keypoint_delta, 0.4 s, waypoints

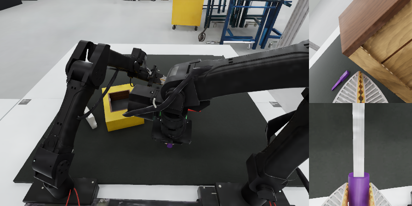R 48 419 313, 3 96 27, 99 1 -16, 16. L 64 438 668, 95 26 -15, -29 68 -68, 0. Camera 563, 0 65 76, 100 0 0

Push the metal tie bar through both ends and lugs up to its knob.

R501499512501500499492500501 L500500500500500500500500500
